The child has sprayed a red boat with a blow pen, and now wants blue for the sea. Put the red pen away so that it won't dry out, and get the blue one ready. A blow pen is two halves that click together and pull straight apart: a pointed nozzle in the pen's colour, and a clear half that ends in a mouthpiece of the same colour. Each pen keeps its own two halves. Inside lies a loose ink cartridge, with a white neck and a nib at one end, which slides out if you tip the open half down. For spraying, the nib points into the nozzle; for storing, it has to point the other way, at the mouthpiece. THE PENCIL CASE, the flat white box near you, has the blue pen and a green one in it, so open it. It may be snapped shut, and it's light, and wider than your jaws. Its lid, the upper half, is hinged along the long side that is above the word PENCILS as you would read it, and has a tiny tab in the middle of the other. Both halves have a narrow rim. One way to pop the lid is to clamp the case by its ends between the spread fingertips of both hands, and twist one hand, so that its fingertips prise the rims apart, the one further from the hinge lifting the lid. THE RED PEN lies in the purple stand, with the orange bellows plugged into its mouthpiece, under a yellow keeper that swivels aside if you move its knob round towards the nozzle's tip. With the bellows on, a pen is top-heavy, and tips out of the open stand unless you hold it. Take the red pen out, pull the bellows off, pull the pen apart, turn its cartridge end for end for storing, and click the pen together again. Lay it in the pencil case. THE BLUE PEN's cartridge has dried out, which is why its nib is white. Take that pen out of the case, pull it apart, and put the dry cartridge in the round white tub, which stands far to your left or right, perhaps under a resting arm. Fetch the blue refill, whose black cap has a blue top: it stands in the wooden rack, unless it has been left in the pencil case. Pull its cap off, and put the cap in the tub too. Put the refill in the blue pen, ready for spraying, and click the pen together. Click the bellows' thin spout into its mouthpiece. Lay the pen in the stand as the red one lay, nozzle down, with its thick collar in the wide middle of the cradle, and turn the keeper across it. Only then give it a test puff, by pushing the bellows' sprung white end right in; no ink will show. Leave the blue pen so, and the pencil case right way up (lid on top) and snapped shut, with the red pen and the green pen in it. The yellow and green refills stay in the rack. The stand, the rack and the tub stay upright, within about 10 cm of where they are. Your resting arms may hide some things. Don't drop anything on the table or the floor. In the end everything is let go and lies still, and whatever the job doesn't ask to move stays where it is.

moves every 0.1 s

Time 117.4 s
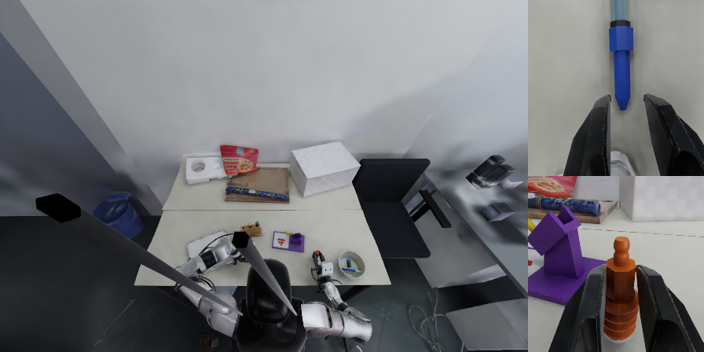C548 R564739339486501599599501514017e580709266 L480745332537593497501497400020e433692301

L503497502
L502498501
L501498501
hold
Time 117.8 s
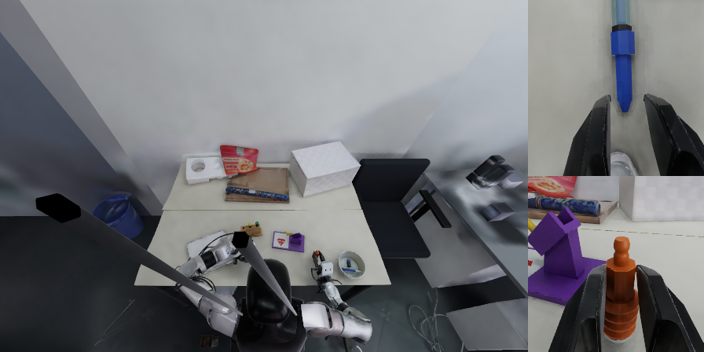C548 R564739339486501599599501514017e580709266 L480745332538593498500498400020e433692301

hold
hold
hold
L504512500500500500511
L508523499500500499511
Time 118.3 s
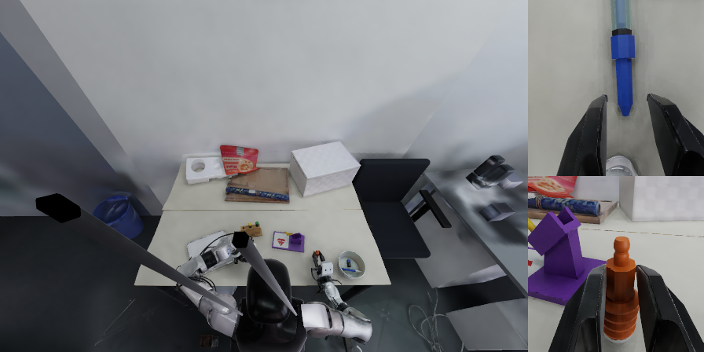C548 R564739339486501599599501514017e580709266 L482746332538592498499498400027e434693301

L507526500500499500506
L504522500
L504519500
L504519498
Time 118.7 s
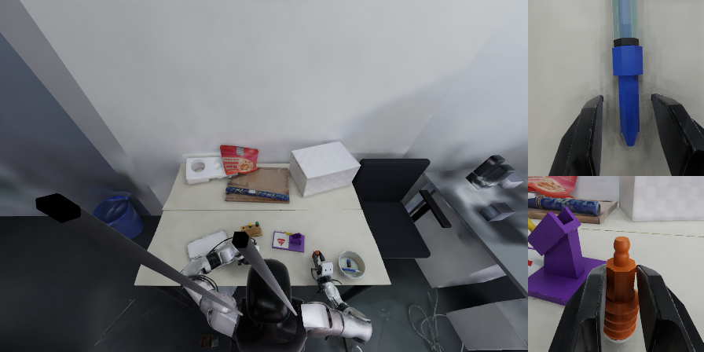C548 R564739339486501599599501514017e580709266 L484752332539592498500498400030e436697303

L501514498
L499508499
L498504498
L499504498
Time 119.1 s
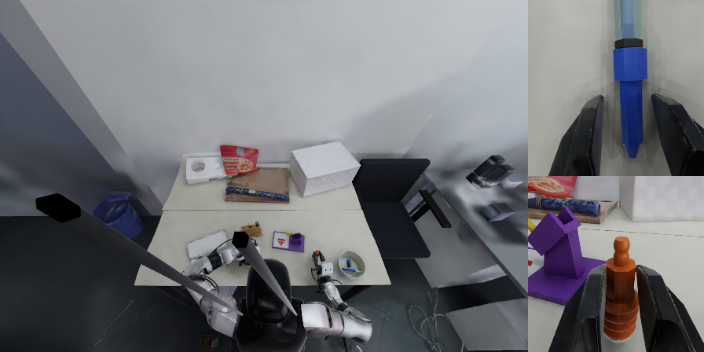C548 R564739339486501599599501514017e580709266 L485755332538592499500499400030e437698303

L499503497
L499503497
L499503498
L499502498
hold
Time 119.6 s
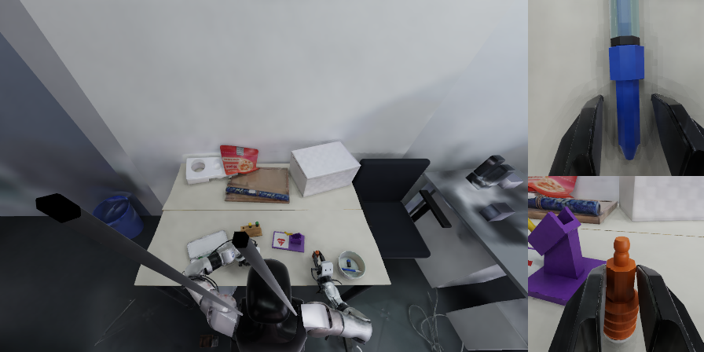C548 R564739339486501599599501514017e580709266 L485756332538593498500498400030e437699303

hold
hold
hold
R493494501504499489490 L500500500500500500470
R486487502507498478490 L500500500500500500470
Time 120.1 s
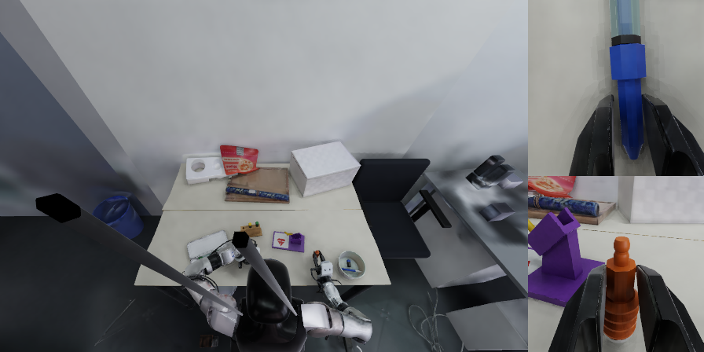C548 R563737339486500599599494514017e580708266 L485756332538593498500498400015e437699303

R476480505511496465490 L500500500500500500485
R471475508513496458490 L500500500500500500488
R467471512516496451490 L500487500500500500488
R466469514517496448490 L500475500500500500488
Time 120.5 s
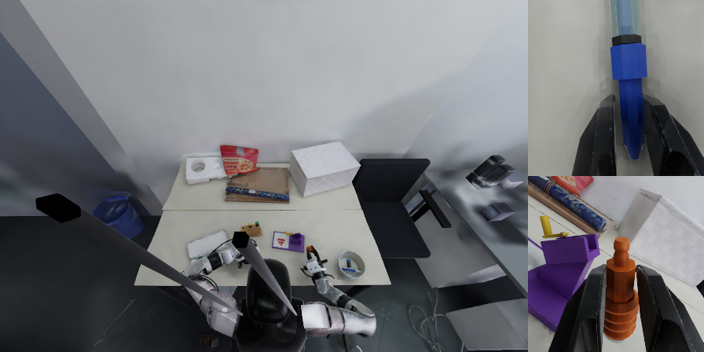C548 R553728342479494598582444515017e583703270 L484754332537593499500499400014e436698302

R465467518518496445490 L511457514500490485490
R465466521519497443490e499496518 L523446529501480469490
R466468525519498443490e496502523 L528439540501473458490
R469468528519498444490 L528436544502471456490
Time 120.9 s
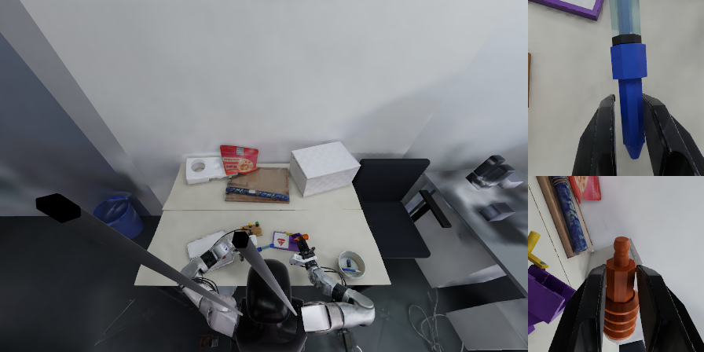C548 R539717350467492594527404501017e583700278 L491739340564577510522494403014e434697301

R472469530518499448490 L519453532502481470490
R474474528516499452490 L511472516502491484490
R477478526514499459490 L504488506501497495490
R481481525512499464490 L503493502501499497490
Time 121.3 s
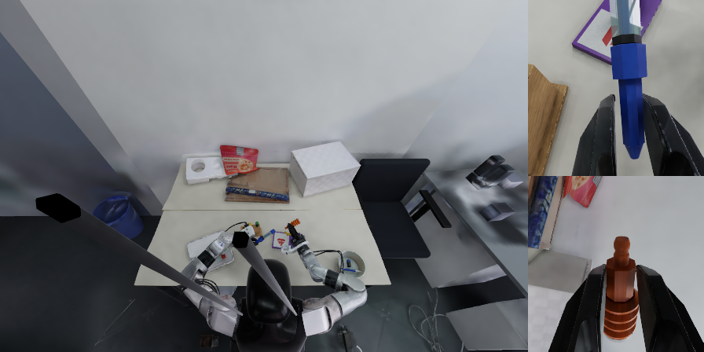C548 R529708360459497591472405484017e579698290 L494731346574564520533491406014e434698300

R483496513507500478490 L503494501
R483506502504501490490 L503494501
R486508496502501498490 L502496501
R489502497503502499490 L502497500
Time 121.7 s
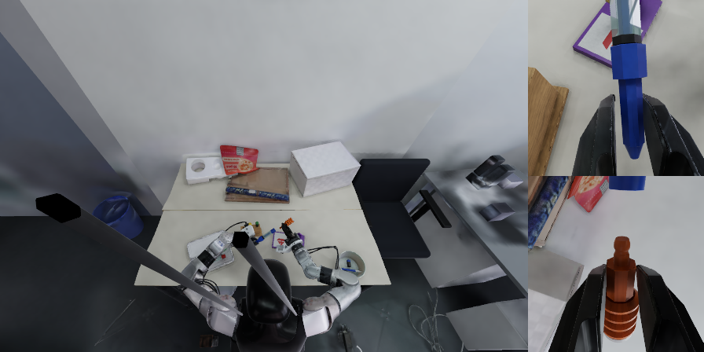C548 R523710361458500591459411481017e577700294 L494730346575563520534490406014e434698300

R490499498503501500490 L501498500
R489499498503500500490
R493496500503500500490
R497495501
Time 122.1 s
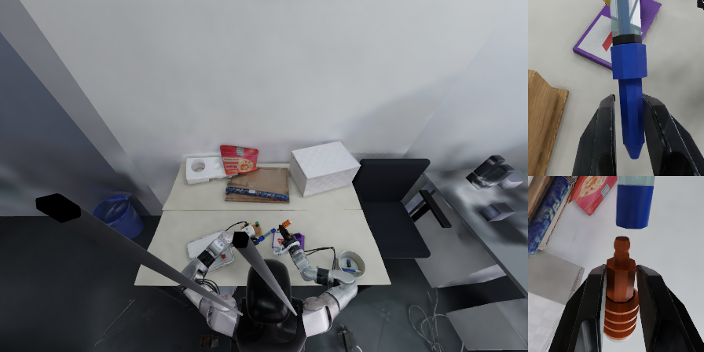C548 R520713360458501591458411481017e575702295 L495730346575562520533490406014e434698300

R498493502503501501490e498505500
R498493502503501501490
R498491502503500501490
R499490503503500501490
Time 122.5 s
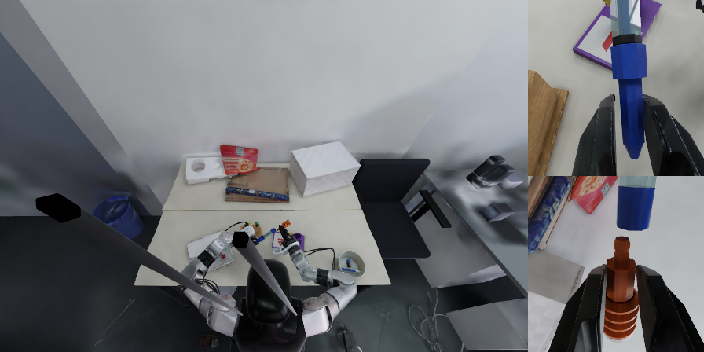C548 R520712360458500591458411481017e574703295 L495730346575562520533491406014e434698300

R499493502
R500496501
R500498500
R499499500
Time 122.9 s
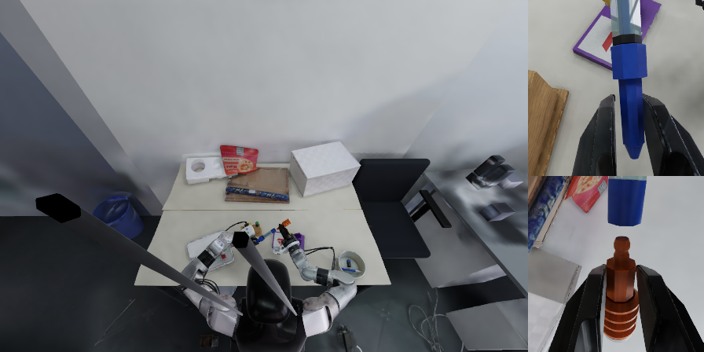C548 R520711360459499591459411480017e574703295 L495730346575562520533491406014e434698300

hold
hold
hold
hold
R499501501
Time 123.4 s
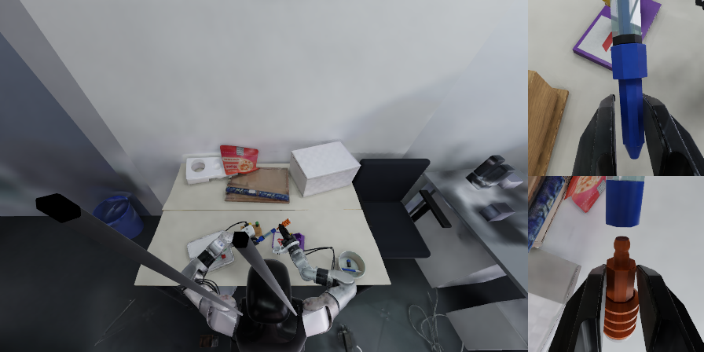C548 R520711360459499591459411480017e574703295 L495730346575562520533491406014e434698300

R498501502
R498502502
R498502502
R499502502
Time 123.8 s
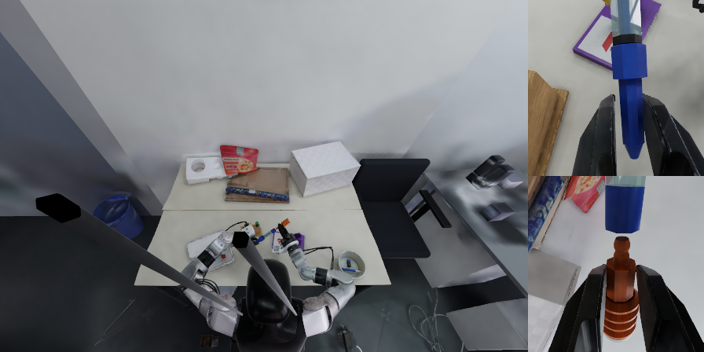C548 R519711361459498591459411480017e573704295 L495730346575562520533491406014e434698300

R499502501
hold
hold
hold
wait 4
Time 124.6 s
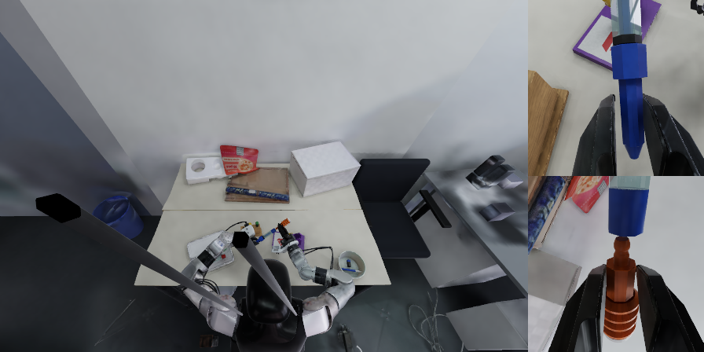C548 R519712361459498591459411480017e573704296 L495730346575562520533491406014e434698300

R499500499
R498500498
R498501498
R497501498
R497501498
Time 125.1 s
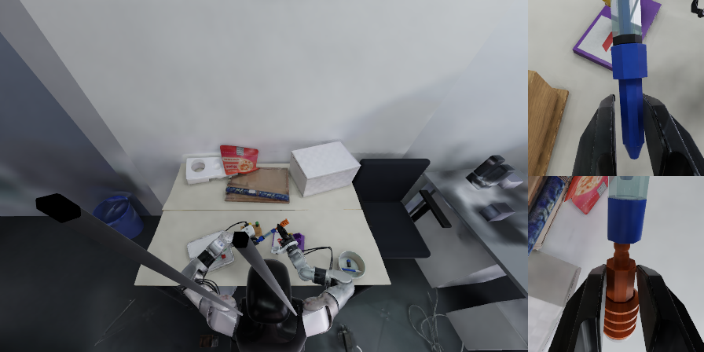C548 R518712360458499591459411480017e573705296 L495730346575562520533491406014e434698300

R497502498
R499501498
hold
hold
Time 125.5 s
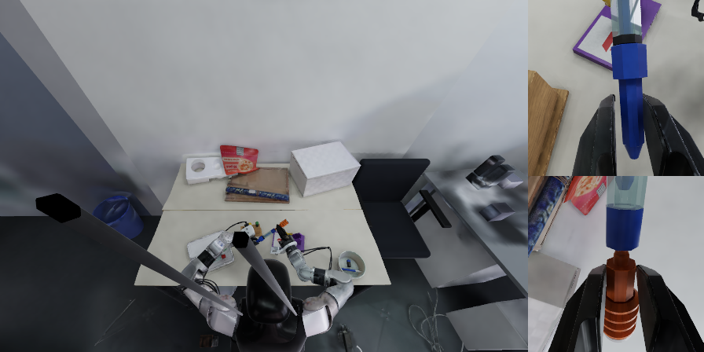C548 R517712360458498591459411479017e572705296 L495730346575562520533491406014e434698300

hold
R496503498
R492505496
R490506495
R491507495
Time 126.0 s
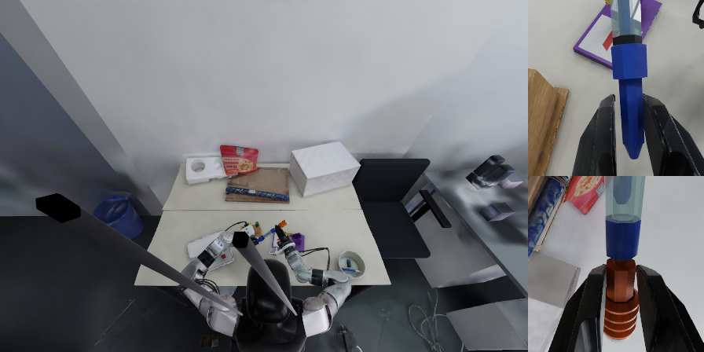C548 R515713359460498591459411479017e571707297 L494730346575563521534490406014e434698300

R491506495
R494505497
R497503498 L502499500
R497503498
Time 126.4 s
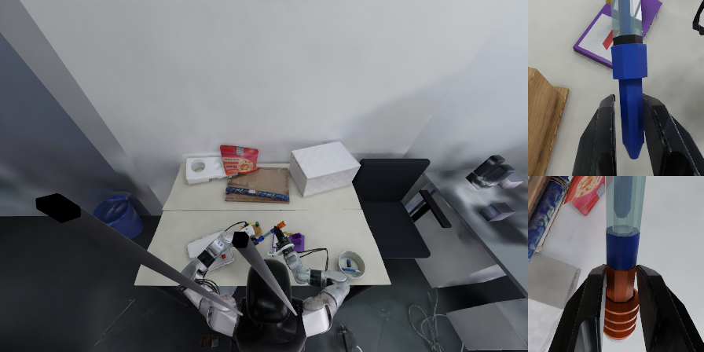C548 R514714359460498592459411480017e570708297 L494730346575563521534490406014e434698300

R497503498
R497503498
R497503498
R497503498
R497502498
R498502499
R498502499
R501500500 L501499500500501500514
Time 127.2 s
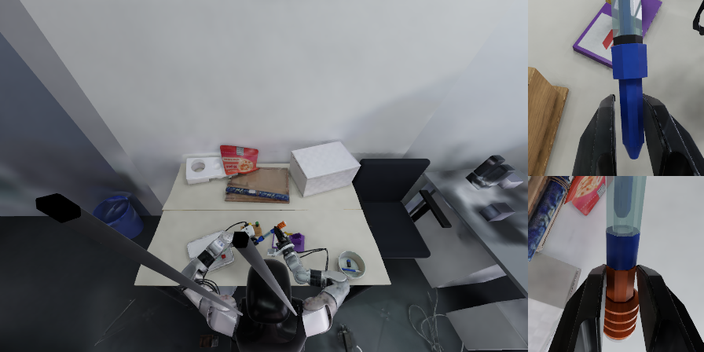C548 R514714358460498591458411479017e570708297 L494730346575563520534490406015e434698300

R504498501 L501499500500501500510
R504498502 L497496499500500500506
R510493505502503501490 L488498498
R508492505503504501490 L479490494
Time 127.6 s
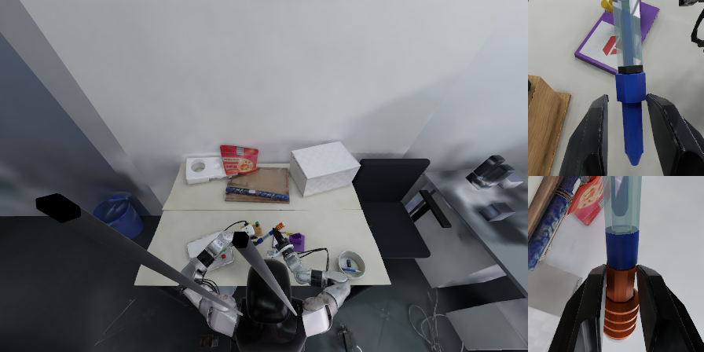C548 R513715357456501590458411480017e571707296 L494727346576562521532492406023e434698300

R508493505502504501490 L472484492
R531494504502514497490 L499494493496497494500
R553495503502523493490 L531507495494494488500
R575495500503532489490 L553519502492490481500
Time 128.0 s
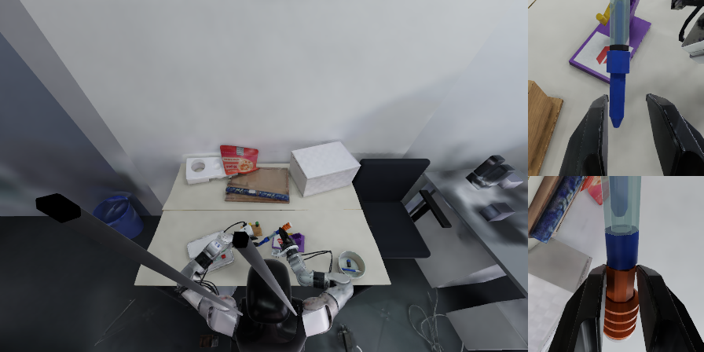C548 R521716358467503594452413486017e572707295 L495725344580556521534487407023e433698298

R583495498502536487490 L554524510490487480500
R581494498503535488490 L549526523489486478500
R573494497503531489490 L540528532489486479500
R547496498502520493490 L526530537490487482500
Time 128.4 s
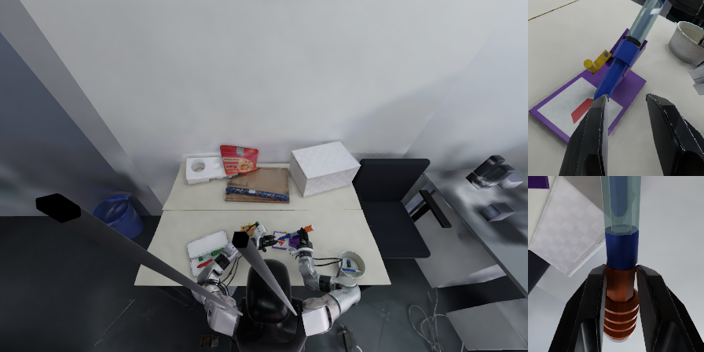C548 R549716357509505599437423510017e577704291 L519731351591530528539462416023e448713302

R524495499503510497490e503502494 L515530537492489486500
R509496500502504499490e501503495 L503523524495493494500
R507495501502503500490 L498513510498497499500
R504493502503502500490 L497506500
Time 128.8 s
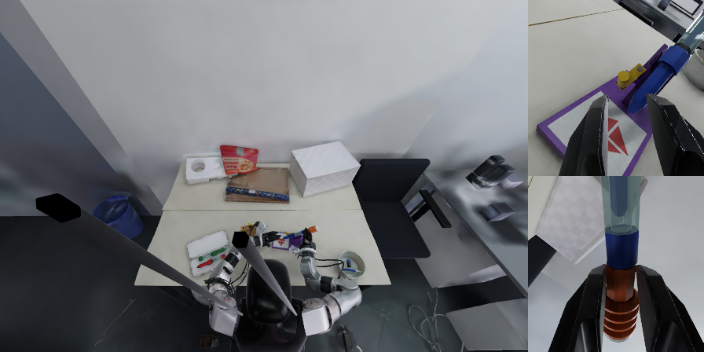C548 R552716357514505599436424513017e577704289 L521737359591522535541453422023e456717304

R505495501 L500504498
R504496501 L500504497
R503497501 L500505497
R502497500 L500504497
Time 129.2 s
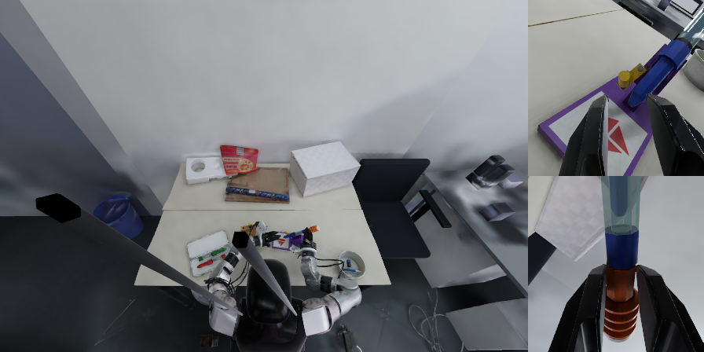C548 R553716357515503599436424512017e577704289 L521737359591522535541453422023e456717304

L500504497
L500503498
L500502499
hold
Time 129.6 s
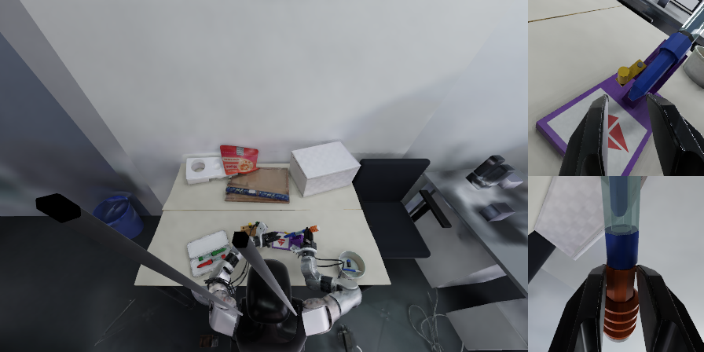C548 R553715357515503599436424512017e577704289 L521738359591523534541453422023e456717304

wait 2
R506507499500500499490
R512514498500501497490
R514517498499502497490
R512515498
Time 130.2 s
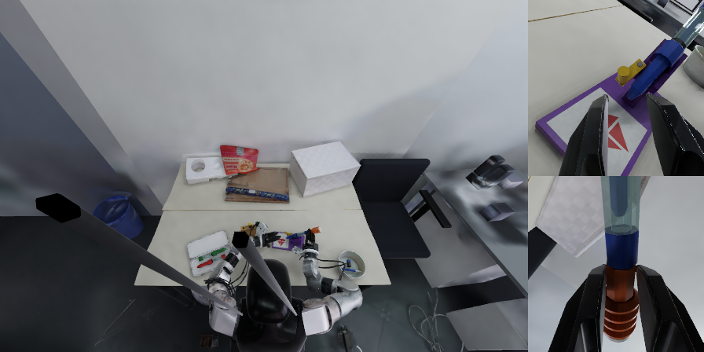C548 R556718357516501599434426512017e578705288 L521738359591523534541453422023e456717304

R508513498
R508513498
R505510499
R502508500
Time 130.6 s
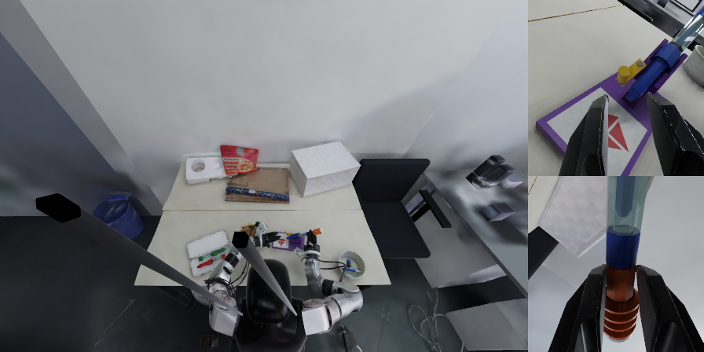C548 R558720356516501599434426511017e578706286 L521738359591523534541453422023e456717304

R500507500
R499507499e499506495
R499507499e499506495
R498506500
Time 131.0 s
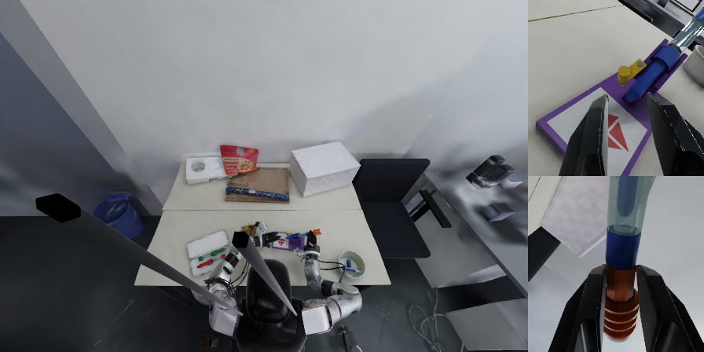C548 R558721356517501599434425512017e577707286 L521738359591523534541453422023e456717304

R498505500
R499505500
R500504499
R500504499
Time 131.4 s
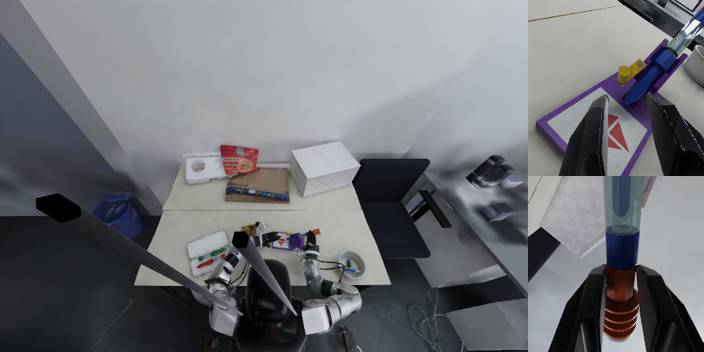C548 R557722356517502599434426512017e577707286 L521738359591523534541453422023e456717304

R500504499
R500503500
hold
hold
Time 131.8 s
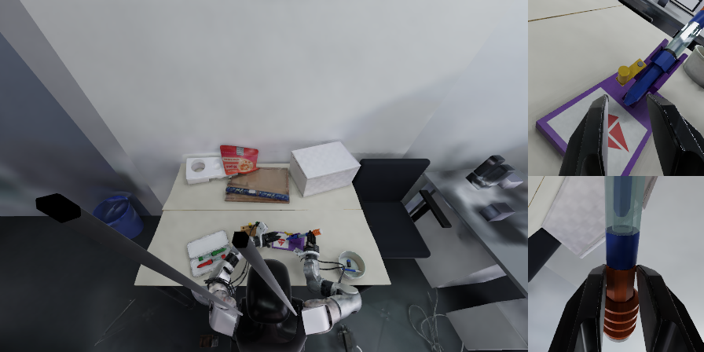C548 R557722356517502599434426513017e577708285 L521738359591523534541453422023e457717304

hold
hold
hold
L511502504
L521505509
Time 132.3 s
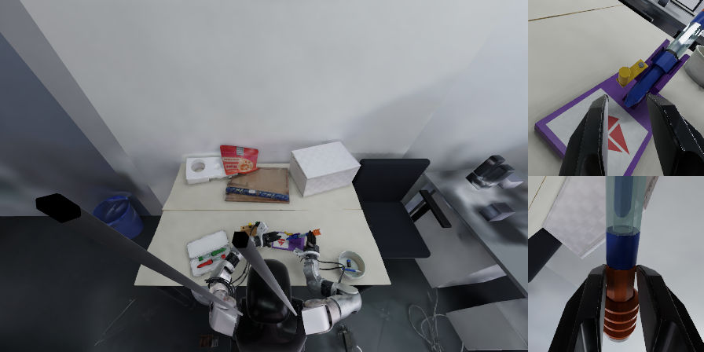C548 R558722356517502599434426513017e577708285 L524738360591523534541453422023e458717305

L523506510
L516508509
L514506507
L516505507
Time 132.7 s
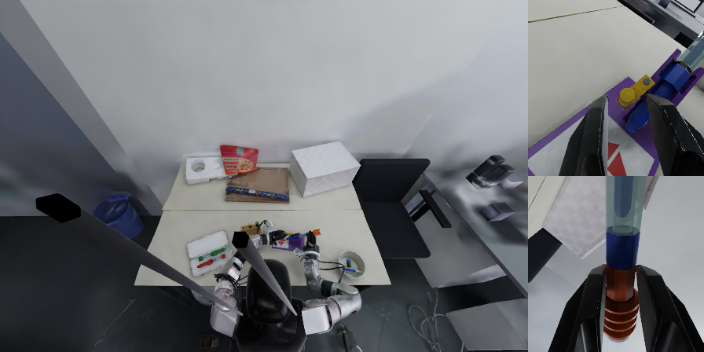C548 R558722356517502599434426513017e577708285 L531740363591523534541453422023e466715308

L512502502
L507500497
L503497491
L503498485
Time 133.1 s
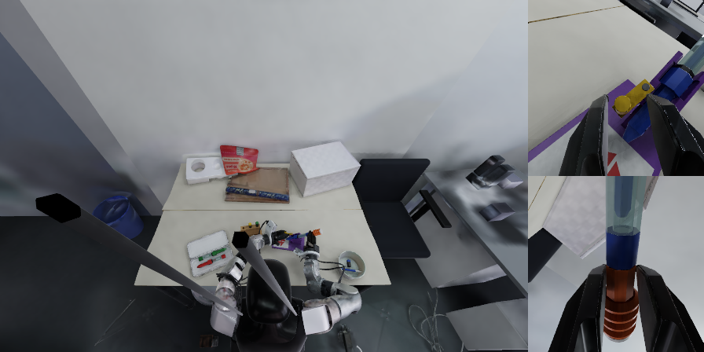C548 R558722356517502599434426513017e577708285 L532740362591524535542454422023e468715308

L504496484
L507493484
L510490485
L512489485
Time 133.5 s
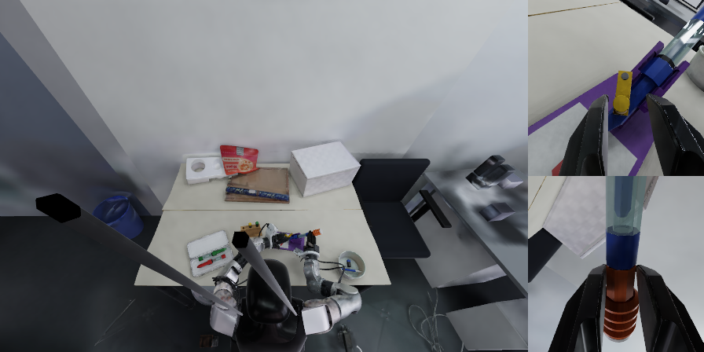C548 R558722356517502599434426513017e577708285 L533739357590525535543455422023e464718305

L513488488
L513489491
L509493494
L506495496
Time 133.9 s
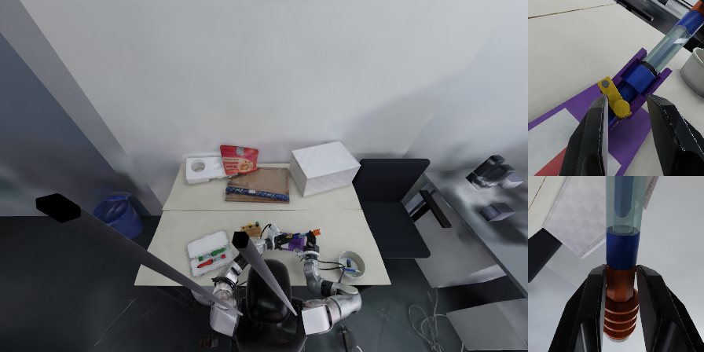C548 R558722356517502599434426513017e577708285 L535737356590525535543455422023e464718305

L505496496
L504497497
L504497497
L504497497
L503497497
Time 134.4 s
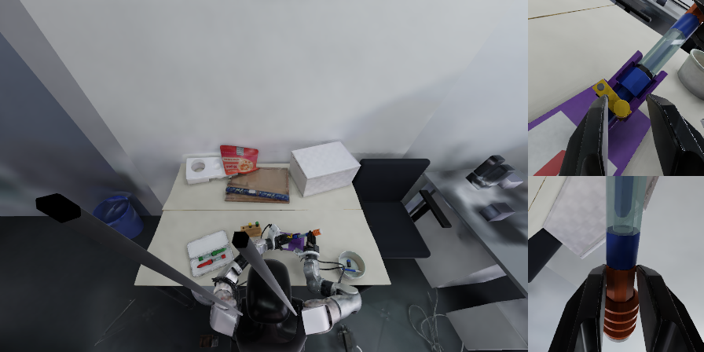C548 R558722356517502599434426513017e577708285 L536736355591524535542454422023e464718305

L502498498
L502499499
hold
hold
